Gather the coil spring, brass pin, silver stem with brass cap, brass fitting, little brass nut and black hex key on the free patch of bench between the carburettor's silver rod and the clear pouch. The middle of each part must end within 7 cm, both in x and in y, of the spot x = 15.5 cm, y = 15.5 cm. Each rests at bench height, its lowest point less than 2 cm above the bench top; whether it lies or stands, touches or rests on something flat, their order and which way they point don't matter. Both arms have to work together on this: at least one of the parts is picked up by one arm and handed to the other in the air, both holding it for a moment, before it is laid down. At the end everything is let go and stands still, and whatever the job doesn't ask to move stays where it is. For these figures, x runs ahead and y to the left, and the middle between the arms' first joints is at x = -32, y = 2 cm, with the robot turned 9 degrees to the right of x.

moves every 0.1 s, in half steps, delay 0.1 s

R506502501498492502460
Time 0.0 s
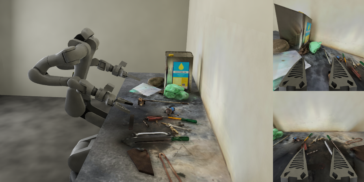C520 R493666628591541490489500401119e337618666 L508659760593536491502472404119e344618760

R512502501493484505460
R524504505489472509460
R533504508487460511460
R541502508483454510469
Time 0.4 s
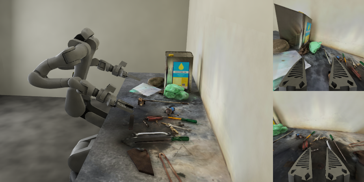C520 R495668628589546501504494400054e340626656 L508659760593536491502472404119e344618760

R546504507481452512492
R546506505481450512500
R546506503481450512500
R544506501480450514500e606494334
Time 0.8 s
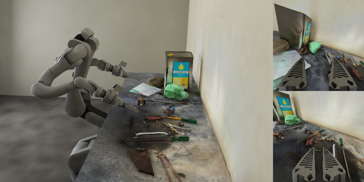C520 R502671629579556525539484409033e356640626 L508659760593536491502472404119e344618760

R542506500480450514500e611472345
R543508496478450514500
R544506499479448512500
R542508500479448512500
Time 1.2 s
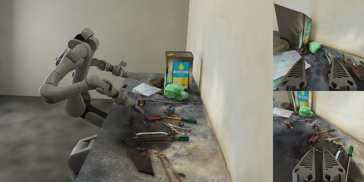C520 R509674630560568542571481432033e378634597 L508659760593536491502472404119e344618760

R543506496479450512500
R541506494479450512500
R543502489479450510500
R544498483477450508500
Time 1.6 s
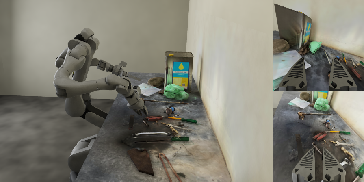C520 R513681633532580551593486465033e401622582 L508659760593536491502472404119e344618760

R553486475477450504500
R552488481477444504500e643498515
R553494496477438506500e658454511
R549494491475436507500e658416509
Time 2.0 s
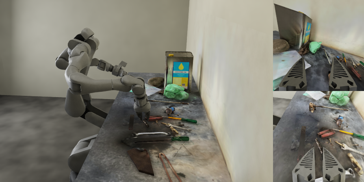C520 R514687632510586549599492493033e421616580 L508659760593536491502472404119e344618760

R546496481473434507500e661390515
R541490472473440505500e645386515
R538486464474446503500e627390519
R537474458478460500500e595406514
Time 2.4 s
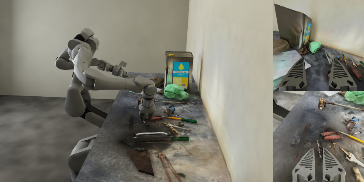C520 R515693635493589545598499518033e437609582 L508659760593536491502472404119e344618760

R538464462482476496500e561428509
R543458476491490491500e532458505
R523474496499496494500
R504494500
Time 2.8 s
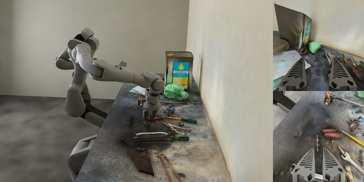C520 R520689630488593535595500532033e447599583 L508659760593536491502472404119e344618760

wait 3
R498504502
R496508504
R495510506
R497510506
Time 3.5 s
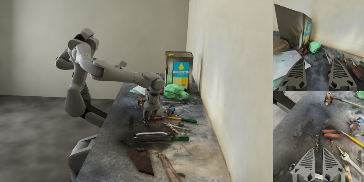C520 R520689630488593535595500532033e447599583 L508659760593536491502472404119e344618760

R496512504e502482498
R496514504e504478496
R514494505
R507498507
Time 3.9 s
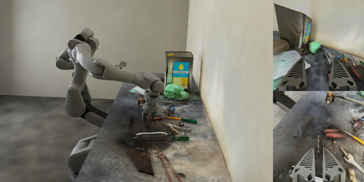C520 R518692631488593535595501532033e447597583 L508659760593536491502472404119e344618760

R499506508
R497510506
R495512506e504484498
R496512504e504482498
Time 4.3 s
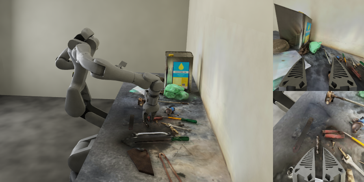C520 R518694632487593535595501532033e448597583 L508659760593536491502472404119e344618760

R513494507
R505502507
R497508506
R495510506
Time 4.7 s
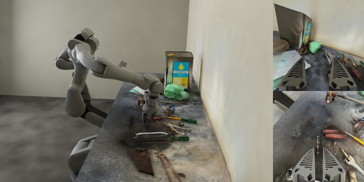C520 R518695633488593535595500532033e448595583 L508659760593536491502472404119e344618760

R498512504e506488501
R498514500e508486503
R514498501
R508502503
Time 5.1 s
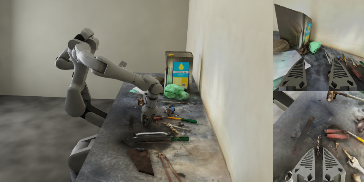C520 R517697633488593535595500532033e449594583 L508659760593536491502472404119e344618760

R502506502
R500506502
R498508502
R498508500e508486503
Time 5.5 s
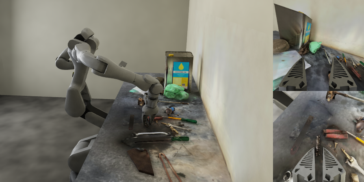C520 R518697633488593535595500532033e449593583 L508659760593536491502472404119e344618760

R498508500e508484503
R500500500500500500500
R500500500
hold
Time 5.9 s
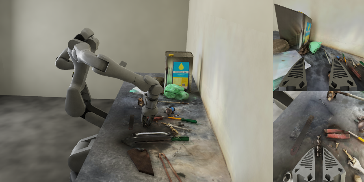C520 R517699633488593535595500532033e450592583 L508659760593536491502472404119e344618760

hold
R500498502
R500496502
R500496500500500500467
R500498500500498500466
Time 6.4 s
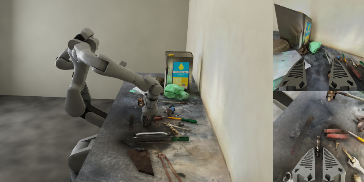C520 R517698633488593535595500532024e450592583 L508659760593536491502472404119e344618760

R498500500500500500485
R500500500500500500485
R500500500500500500485
R500488500
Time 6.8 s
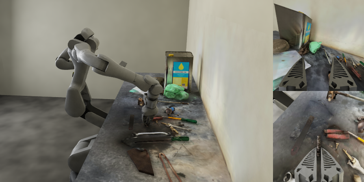C520 R517698633487593536595500532015e449591583 L508659760593536491502472404119e344618760

R500476500
R502458500
R504446500
R506464501e496474496
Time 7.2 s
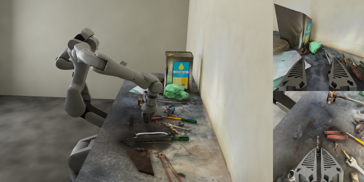C520 R516693633487593535595501533015e449589582 L508659760593536491502472404119e344618760

R508484501e500482498
R508492501
R504496502
hold
